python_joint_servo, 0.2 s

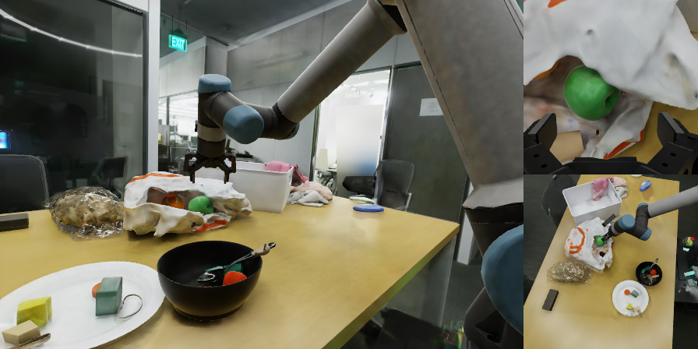R joints -187 -64 102 -154 -105 27, 694 -11 142, 39 -31 -87, -61 -79 1, 85. Camera 103 481 271, 62 -77 -13, -77 -63 7
arm.servo_j([-3.259, -1.114, 1.775, -2.680, -1.832, 0.472])
arm.gripper.move(0.085)

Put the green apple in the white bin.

arm.servo_j([-3.233, -1.028, 1.755, -2.790, -1.851, 0.483])
